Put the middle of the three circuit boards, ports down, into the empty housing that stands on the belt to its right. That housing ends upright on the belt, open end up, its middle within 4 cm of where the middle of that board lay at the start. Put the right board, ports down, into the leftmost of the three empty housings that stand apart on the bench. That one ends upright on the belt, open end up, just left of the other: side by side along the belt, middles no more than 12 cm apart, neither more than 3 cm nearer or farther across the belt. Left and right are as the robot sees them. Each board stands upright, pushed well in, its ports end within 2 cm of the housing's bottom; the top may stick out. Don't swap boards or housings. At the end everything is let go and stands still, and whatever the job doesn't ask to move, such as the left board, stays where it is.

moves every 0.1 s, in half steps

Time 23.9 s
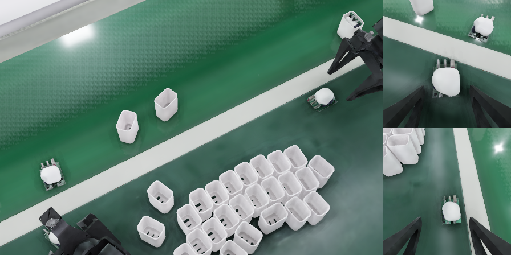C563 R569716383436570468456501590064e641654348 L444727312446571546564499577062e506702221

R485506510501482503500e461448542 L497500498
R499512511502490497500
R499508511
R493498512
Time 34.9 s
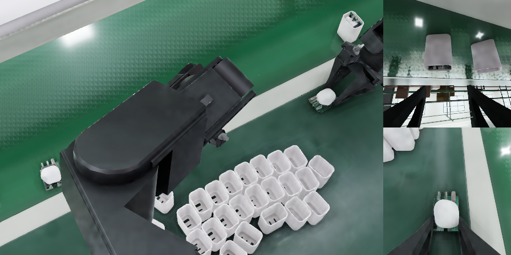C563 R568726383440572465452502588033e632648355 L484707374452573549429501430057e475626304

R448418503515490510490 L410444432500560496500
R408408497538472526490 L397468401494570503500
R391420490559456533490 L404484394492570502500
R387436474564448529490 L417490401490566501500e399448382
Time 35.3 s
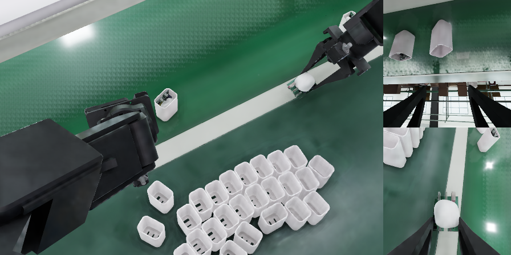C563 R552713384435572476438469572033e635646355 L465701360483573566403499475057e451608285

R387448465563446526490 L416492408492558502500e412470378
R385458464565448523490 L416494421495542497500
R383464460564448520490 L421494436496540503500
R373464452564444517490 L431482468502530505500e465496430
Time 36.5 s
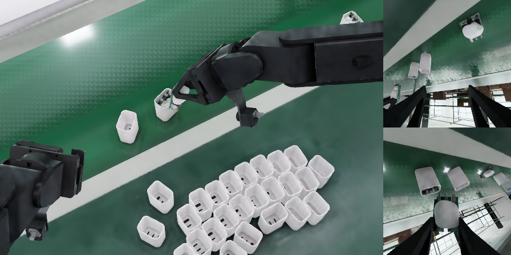C563 R491700371430571511453467418033e596637362 L447700340512577562402500519057e433609255

R396490477560458490490 L495492504e490526472
R407496478549466491490 L495494504e489532466
R418502482537476491490 L497500498503496495500
R432508487521486496490 L497502496
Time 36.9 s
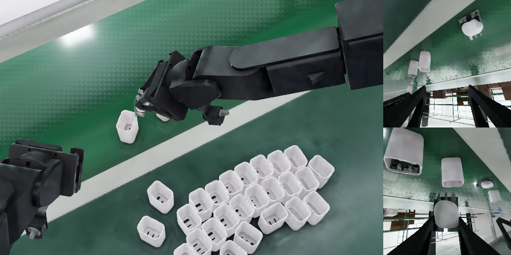C563 R477700367432571517471495404033e579632359 L447700340512576563402500518057e432612252

R441512490508496498490
R463512497
R478516495 L496496503e495518484
R490512492 Le495518484
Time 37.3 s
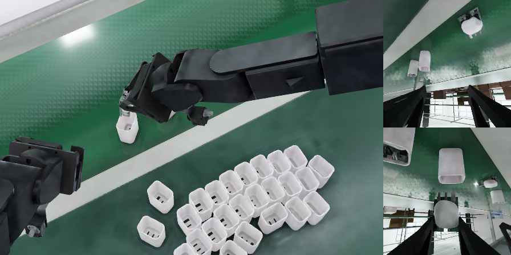C563 R470701368432571519471499404033e571632357 L447699341512576563402500519057e432613251

R492512489 L497502498
R491510483 L497502498
R491510483
R491510483
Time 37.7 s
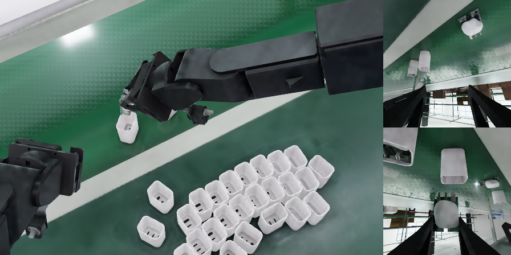C563 R470702368432571520471499404033e571632356 L447699341512576564402500518057e431614251

R491510483
R491508483
R496504491
hold
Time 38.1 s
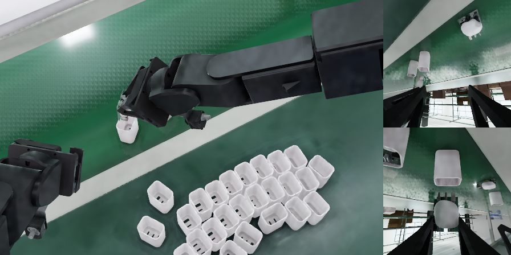C563 R469703366432571519473499404033e570633356 L446699341511576563402500518057e431614250

hold
hold
R499506497
R498510495504500497490
R499514490503498495490
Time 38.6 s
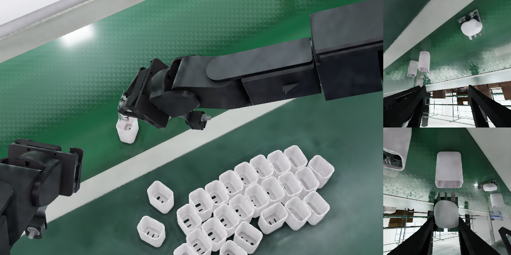C563 R469704366432571520472501404033e570633356 L446699341511576563402500518057e431614250

R497514489
R497512496
R502514501
R500512500
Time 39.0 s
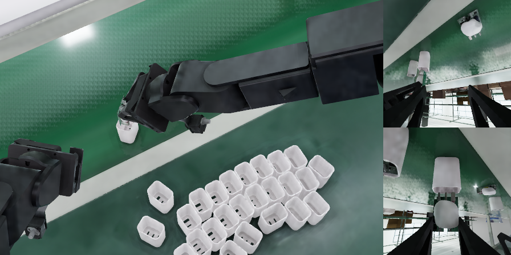C563 R469706366433572520473501404033e569634355 L446699340511576563402500518057e431614250

R499508497
R497504496
R497504496
R499506497
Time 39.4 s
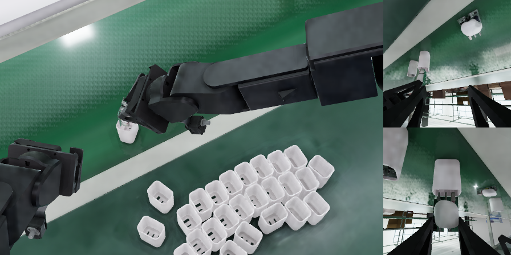C563 R469707365433572520473501404033e568635354 L446699340511576563402500518057e431614250

R499508497
R499510497
R497512498
R497514498
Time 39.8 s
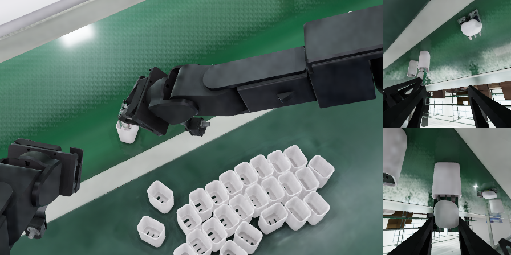C563 R469709365433572519473501404033e568636354 L446699340511576563402500518057e431614250

R498512499
R500514500
R497514501
R496516500
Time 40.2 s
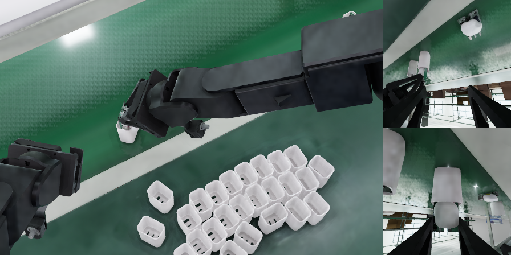C563 R469712366433572519473501404033e567637353 L446699340511576563402500518057e431614250

R496514500
R499514502
R500514500
R501510498
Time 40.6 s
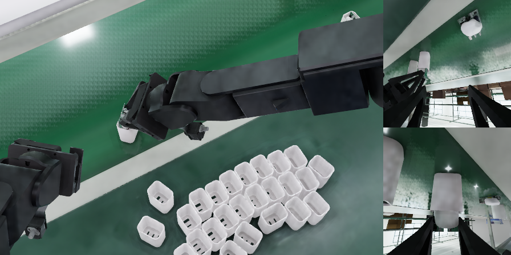C563 R469714366433572520473501404033e566639352 L446699340511576563402500518057e431614250

R499506497
R497500498
hold
hold
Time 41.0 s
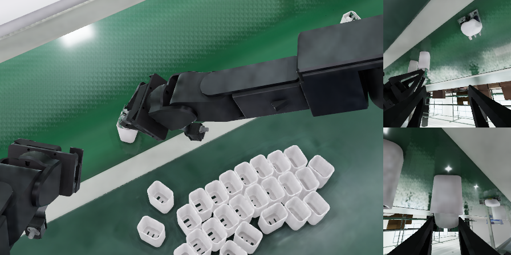C563 R469715366433572520473501404033e566639352 L446699340511576563402500518057e431614250

hold
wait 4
R500500500502500501526
R500500500502500501526
R501500498500500500519
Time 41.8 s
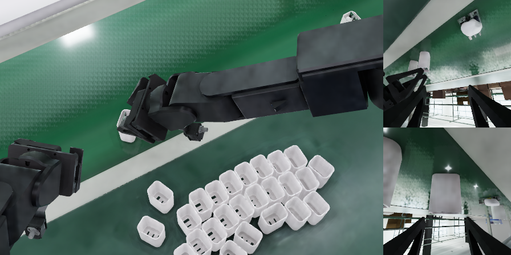C563 R468715366433572520474502404056e566639352 L446699340511576563402500518057e431614250

hold
hold
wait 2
R501490498
R501480498
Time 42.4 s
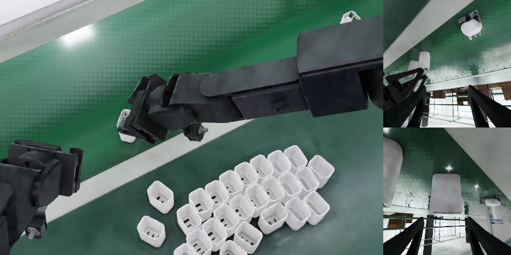C563 R468715365433572520473502404058e566639352 L446699340511576563402500518057e431614250

R505450498
R509424505
R519406515
R528410520
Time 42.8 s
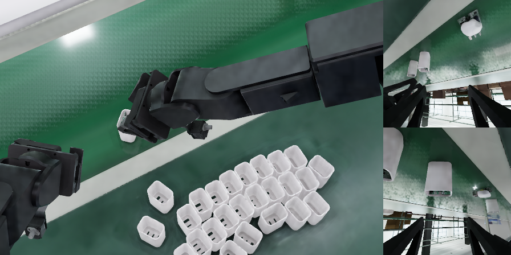C563 R471705363434573519474502403058e569634355 L446699340511576563402500518057e431614250

R529430509
R524442502
R515452506
R511458513
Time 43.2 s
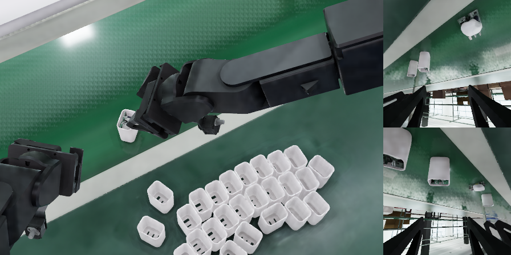C563 R475699360434573518475501403058e575630358 L446699340511576563402500518057e431614250

R507468520
R504474521
R503476523
R503476524
R503476524
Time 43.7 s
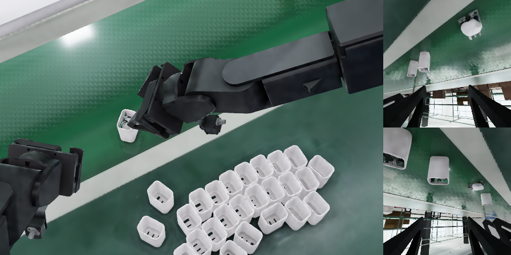C563 R475698360434573518475501403058e575629359 L446699340511576563402500518057e431614250

R503476524
R503482520
R501492507
hold
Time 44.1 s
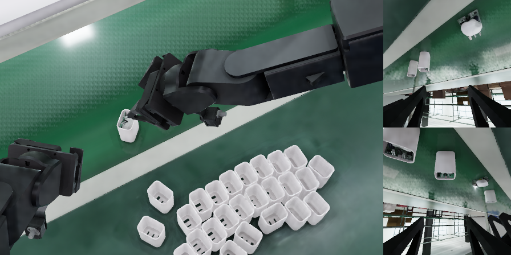C563 R475696363433572520474502404058e576628359 L446699340511576563402500518057e431614250

hold
hold
hold
hold
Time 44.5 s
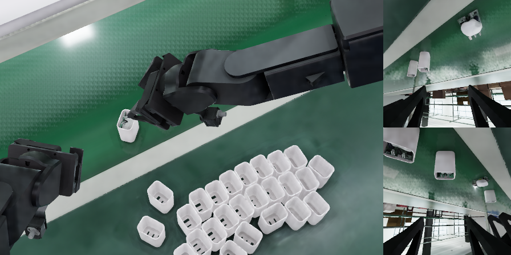C563 R475696363433572520474502404058e576628359 L446699340511576563402500518057e431614250

hold
hold
hold
hold
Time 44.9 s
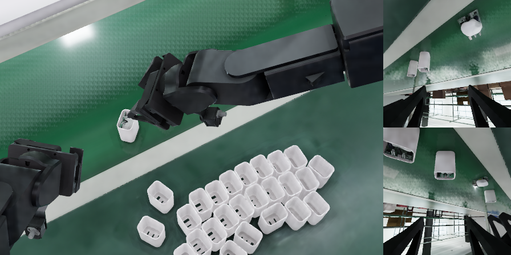C563 R475695363433572520474502404058e576628359 L446699340511576563402500518057e431614250

hold
hold
hold
hold
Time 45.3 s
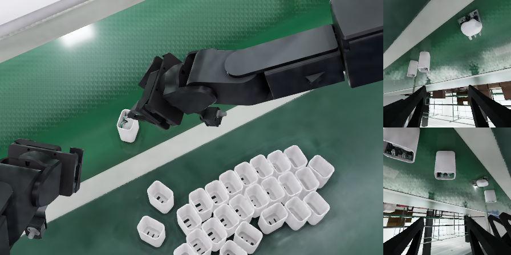C563 R475695363433572520474502404058e576628359 L446699340511576563402500518057e431614250

done
